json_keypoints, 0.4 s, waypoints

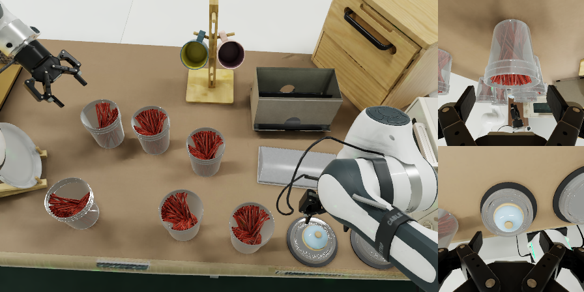R 263 -267 102, -22 3 -97, -18 -98 1, 88. L 580 397 152, -33 -64 -70, 89 -45 0, 88. Camera 2 6 857, 53 -1 -85, 3 -100 4
{"right": {"points": [289.8, -270.0, 218.8, 272.7, -214.0, 101.1, 253.6, -319.8, 102.7]}, "left": {"points": [619.2, 472.9, 235.7, 627.9, 372.1, 151.8, 532.0, 421.0, 152.1]}}

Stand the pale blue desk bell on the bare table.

{"right": {"points": [279.2, -267.0, 151.6, 265.4, -209.5, 34.2, 243.7, -314.9, 34.4]}, "left": {"points": [620.0, 473.2, 235.2, 629.2, 372.7, 151.0, 533.2, 421.3, 151.2]}}
